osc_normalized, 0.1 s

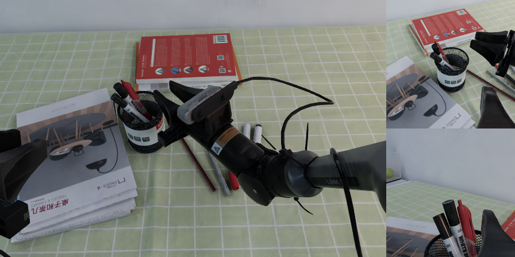R 418 96 158, 72 69 6, 69 -72 -3, 27. L 200 210 305, 83 -35 -43, -39 -92 0, 26. Camera 21 32 558, 62 3 -78, 2 -100 -3

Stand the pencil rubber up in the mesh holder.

[0.000, 0.000, 0.000, 0.000, 0.000, 0.000, 0.46, 0.000, 0.000, 0.000, 0.000, 0.000, 0.000, 0.46]
